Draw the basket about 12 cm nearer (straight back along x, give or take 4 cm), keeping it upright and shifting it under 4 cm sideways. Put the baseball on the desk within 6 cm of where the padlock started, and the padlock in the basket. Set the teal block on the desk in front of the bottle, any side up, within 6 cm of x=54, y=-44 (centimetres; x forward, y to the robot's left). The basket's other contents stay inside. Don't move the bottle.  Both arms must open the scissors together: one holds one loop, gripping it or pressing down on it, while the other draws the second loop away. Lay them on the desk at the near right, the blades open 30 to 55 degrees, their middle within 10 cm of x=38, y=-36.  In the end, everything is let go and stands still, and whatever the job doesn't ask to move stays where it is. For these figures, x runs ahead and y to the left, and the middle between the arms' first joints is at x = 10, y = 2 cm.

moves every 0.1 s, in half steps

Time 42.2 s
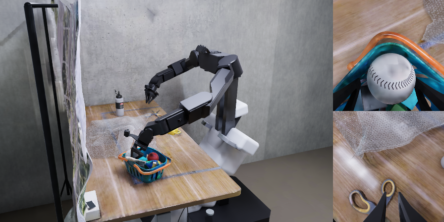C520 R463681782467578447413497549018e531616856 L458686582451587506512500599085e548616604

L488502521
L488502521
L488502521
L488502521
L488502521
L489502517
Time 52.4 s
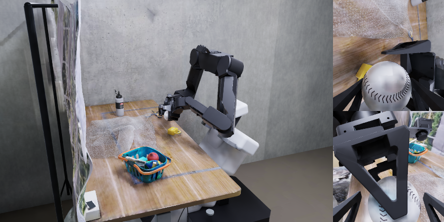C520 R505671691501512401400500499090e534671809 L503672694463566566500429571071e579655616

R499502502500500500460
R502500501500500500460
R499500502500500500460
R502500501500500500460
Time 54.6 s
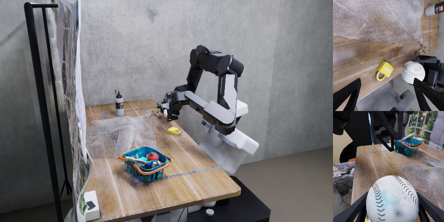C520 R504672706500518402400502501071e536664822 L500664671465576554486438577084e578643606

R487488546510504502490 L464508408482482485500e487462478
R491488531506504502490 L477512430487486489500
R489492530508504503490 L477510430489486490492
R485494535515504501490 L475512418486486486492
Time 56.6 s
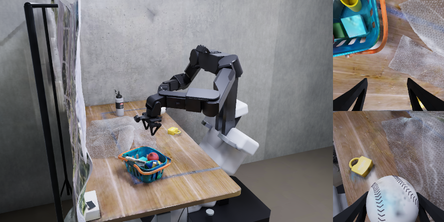C520 R489677734488562422401502517071e530645840 L476668616486599508444485581061e556611599

R496488499 L467500415486484486500
R496488499 L480500439491486490500
R496490499 L482508440491484490500
R496494499 L478514432487486489500
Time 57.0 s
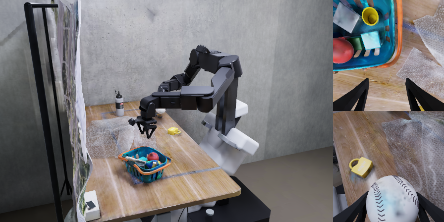C520 R489676734487561422401501517071e530645840 L471669605492600500438495578058e549606601

R498496499 L477510434488484491500e456470522
L483518441490486492495e457474525
L486526433487488489495
L493522450492488493500
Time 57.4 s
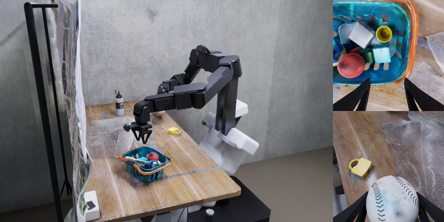C520 R489675733487561422401500517071e530645840 L467673596498600493434504575054e541604606

L497526469495490496500
L501532473497492497500
L503536475497492497500
L506538483500494496500
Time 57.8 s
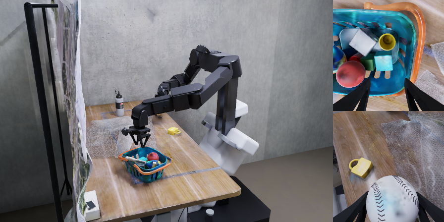C520 R489675733487561422401500517071e530645840 L466678593499600491432506573054e538605609

L509530486500494496500
L507522486498494499500
L505520487
L506520489e491498507
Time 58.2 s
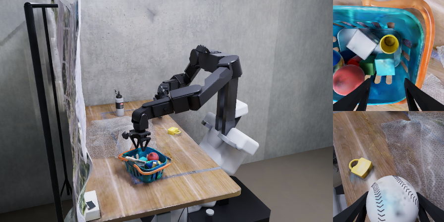C520 R489675733487561422401500517071e530645840 L466682593499600491431506572054e537607610

L506520489e490498509
L507514486
L502506488
L502502488
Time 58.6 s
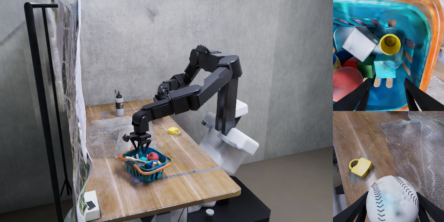C520 R489675733487561422401500517071e530645840 L466685592500600491431507572054e536608611

L500500489
L502500490
L502500490
L502498490
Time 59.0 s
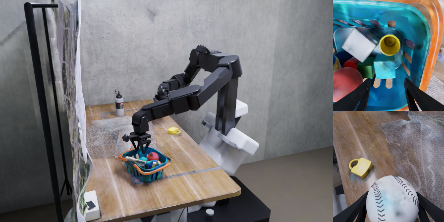C520 R489675733487561422401500517071e530645840 L466685592500600491431507572054e535608611

L503498491
L503498492
L502500494
L502500494
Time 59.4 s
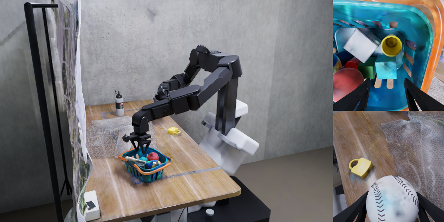C520 R489675733487561422401500517071e530645840 L467685591500600490431507572054e535608611

L501498496
hold
hold
L503510499503498499500
L502518501
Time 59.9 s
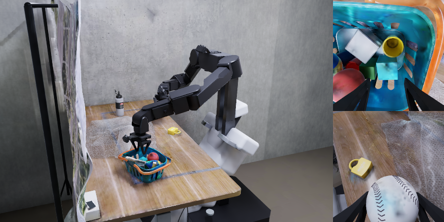C520 R489675733487561422401500517071e530645840 L467686590500600490430507571054e535608612

L504522501504496500500
L503528510508496501500
L502528511508496501500
L501522509506496500500
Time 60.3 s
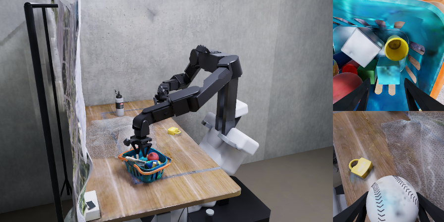C520 R489675733487561422401500517071e530645840 L468689590500600493428505570054e535610612

L499518508
L499518508506498502500
L501520509506498502500
L504522508506498500500
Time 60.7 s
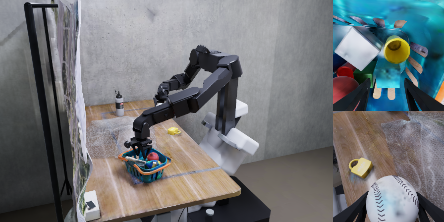C520 R489675733487561422401500517071e530645840 L468692590499600495428503569054e535612613

L501514509
L499508508
L498504510
L498504510
L498504510
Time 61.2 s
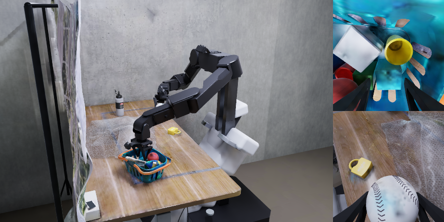C520 R489675733487561422401500517071e530645840 L468693590499600496427502569054e535612613

L498504510
L499504508
L497504508
L498502506
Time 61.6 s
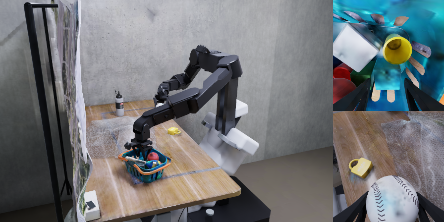C520 R489675733487561422401500517071e530645840 L468694591499600497427502569054e535612613

hold
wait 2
L501504498
L503510499
L503516499
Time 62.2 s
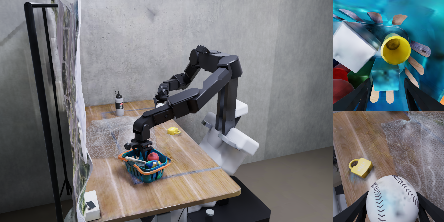C520 R489675733487561422401500517071e530645840 L468694591499600497427501569054e534613614

L501516503
L501516503
L503520503
L503514499
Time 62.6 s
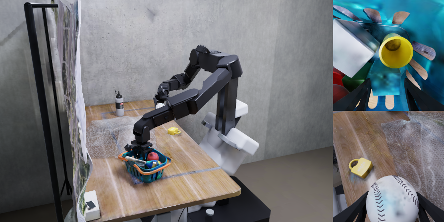C520 R489675733487561422401500517071e530645840 L468697592499600497427501569054e534614615

L502508501
L502504501
L501504503
L501504503
L501504503
L501504503
L501504503
L501504503
L501504503
hold
L501504503
hold
L501502503500500500460
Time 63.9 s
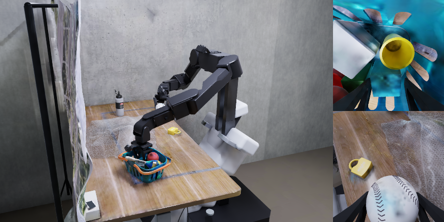C520 R489675733487561422401500517071e530645840 L468697592499600497427501568049e534614615

L501502503500500500460
L498498499500500500460
L499498497500500500460
L498498499500500500460
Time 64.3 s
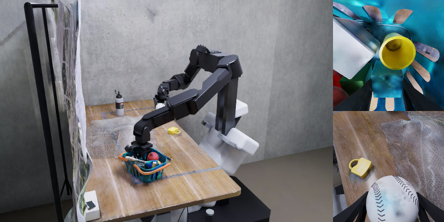C520 R489675733487561422401500517071e530645840 L468698592499600497427502568045e534615615

L498474499
L498450499
L493424495
L494406481496504505490
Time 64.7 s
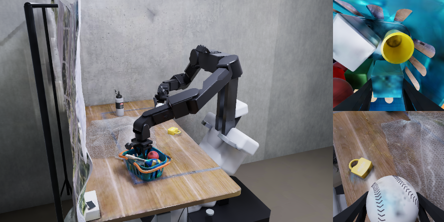C520 R489675733487561422401500517071e530645840 L468693596502600500427502568045e535612613

L495388468493500506490
L498384470494500504490
L504390484496506505490
L507392494493508506490
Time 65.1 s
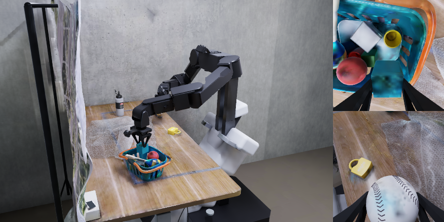C520 R489675733487561422401500517071e530645840 L468675596501600500428501569045e539603608

L522424516493514506490
L529452536495522507490
L536470552496526505490
L526478529494516504490
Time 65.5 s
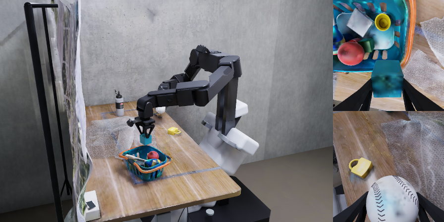C520 R489675733487561422401500517071e530645840 L472668605498600499437500577045e545599603

L528486529497516503490
L536490535497518503490e528478481
L545492546496522505490e533476480
L535486528495516502490
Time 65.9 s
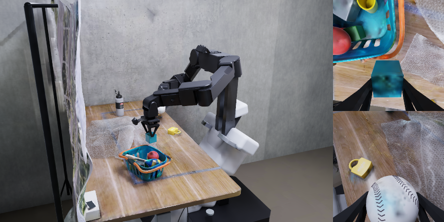C520 R489675733487561422401500517071e530645840 L478671616499600499447500585045e548599601

L525476530496516505490
L529478538495516507490
L537484550496522505490
L529486530496516505490
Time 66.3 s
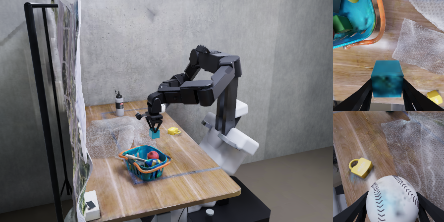C520 R489675733487561422401500517071e530645840 L482670627496600499457499590045e549598600

L530486528496516505490
L536490535496516505490
L544494548497520503490
L533494533499516504490
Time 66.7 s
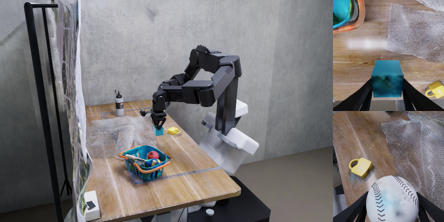C520 R489675733487561422401500517071e530645840 L488670637495600499468499595045e550599600

L529492532499516504490
L532492540496518505490
L538494554496522505490
L529494543499518504490
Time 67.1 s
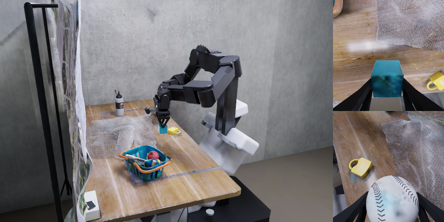C520 R489675733487561422401500517071e530645840 L494671645494600499478499598045e549600600

L524496545499518504490
L525496554498520506490
L533500567499524504490
L534508570499524504490
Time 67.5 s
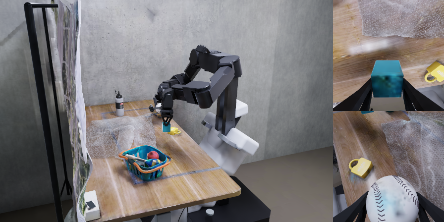C520 R489675733487561422401500517071e530645840 L499672656493600499489500599045e546602603

L532514565498522506490
L527512548500516504490
L525520543501514503490
L520530539499512504490
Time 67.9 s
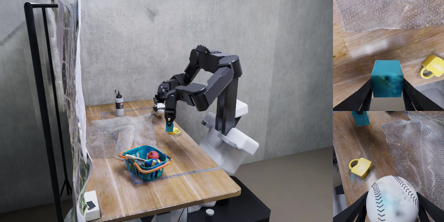C520 R489675733487561422401500517071e530645840 L504678666491600500498500600045e542608606

L522548540499512502490
L519550535499508502490
L511530510
L502524505
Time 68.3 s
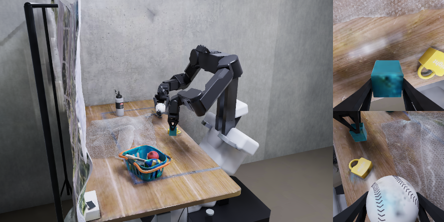C520 R489675733487561422401500517071e530645840 L509687673492600501503499600045e539616611

L494526500
L496530500
L497526497
L490512492e506514500
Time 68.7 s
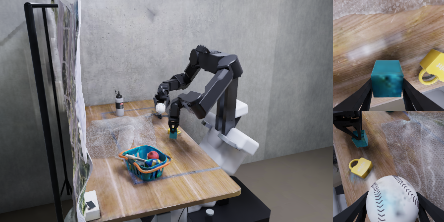C520 R489675733487561422401500517071e530645840 L509693675492600501504499600045e539621612

L490508492e506512500
L495510496
L489506496
L487506495
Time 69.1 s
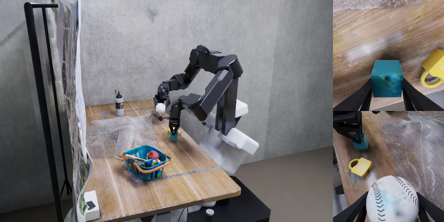C520 R489675733487561422401500517071e530645840 L511696676493600501503499600045e540624613

L488506493
L488506493
L488500491
L488496491
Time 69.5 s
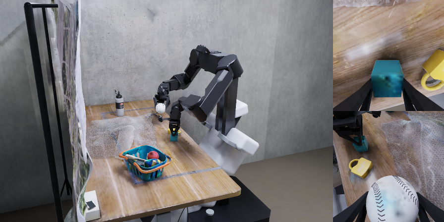C520 R489675733487561422401500517071e530645840 L511698676493600501503499600045e540625614

L486492491
L486492491
L486492491
L490494492
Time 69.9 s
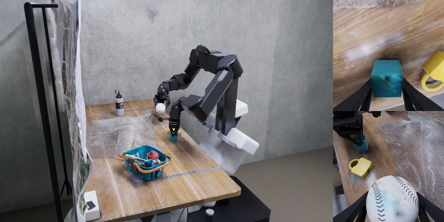C520 R489675733487561422401500517071e530645840 L511698676492600501503500600045e540625614

L492496493
L494498493
L494498493
L496498494
L498498495
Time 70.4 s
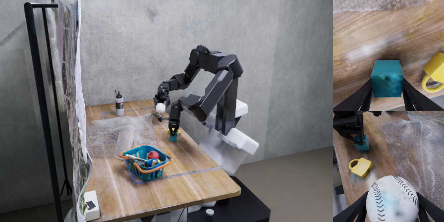C520 R489675733487561422401500517071e530645840 L510698676491600500503500600045e540625614

L500500496
hold
hold
L501500498500500500514
L501500498500500500513
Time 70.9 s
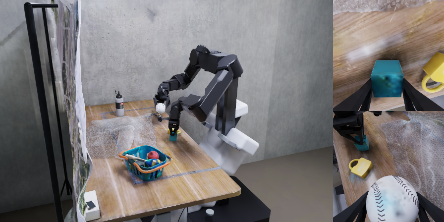C520 R489675733487561422401500517071e530645840 L510698676491600500503500600050e540625614

L501500498500500500512
hold
hold
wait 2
L501484498499502502500
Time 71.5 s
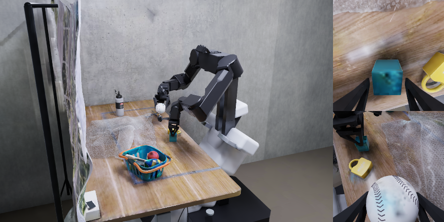C520 R489675733487561422401500517071e530645840 L509697676491600500503500600056e540624614

L501468498501506503500
L502454507504512508500
L512452519505518510500
L519470541507528511509
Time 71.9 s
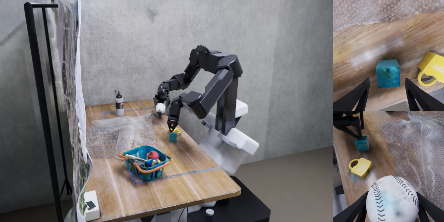C520 R489675733487561422401500517071e530645840 L507690676484599502511500599058e539620612

L522488557508532514509
L526500563508532514512
L528502570508536514508
L529502579508536514511
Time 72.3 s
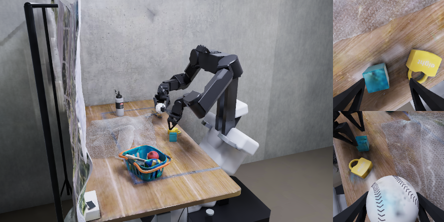C520 R489675733487561422401500517071e530645840 L508689684471595509530501595072e538620613

L531502584510538512508
L531504584510538512511e485528529
L530508575509534512508e488530527
L529526566509526505506
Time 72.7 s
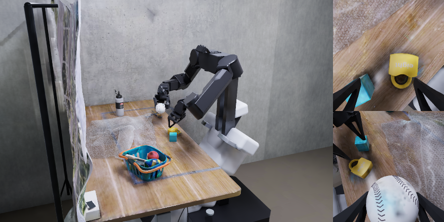C520 R489675733487561422401500517071e530645840 L510690696464591520551501586085e536624617

L516534555507520505500
L505546538503510499500
L496548522
L495540519
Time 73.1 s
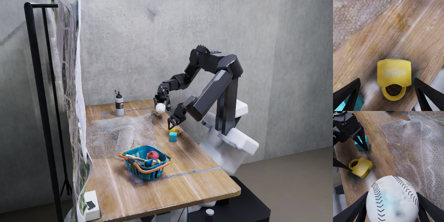C520 R489675733487561422401500517071e530645840 L510697701463590524556501583086e535628620

L502530518
L501526520
L503522520
L503522520e503524514
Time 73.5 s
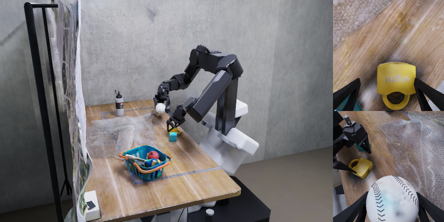C520 R489675733487561422401500517071e530645840 L508700701463590524556501583086e535630622

L506522519e503526514
L505528517
L505532515
L507532511
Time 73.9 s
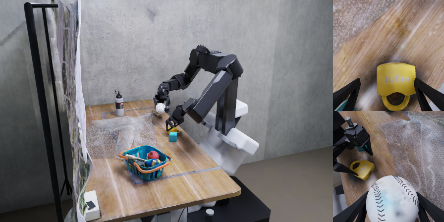C520 R489675733487561422401500517071e530645840 L507700704461588526557501582086e535632622

L511532506496500494500
L514532503496498492500
L516532504496498492500
L515532501496500492500
L516532502496500492500
L515532501496498492500
